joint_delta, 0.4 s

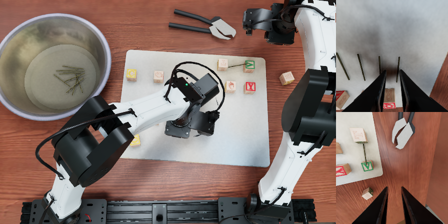R joints -7 123 109 -58 -1 -91, 488 -317 135, 31 -4 -95, 94 -12 32, 25. L joints -51 121 82 -51 -1 50, 241 -47 22, 0 0 -100, -98 19 0, 27. Camera 16 -7 856, 31 -1 -95, -1 -100 1

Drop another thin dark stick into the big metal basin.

R500500500500500500501 L493499486504502503501
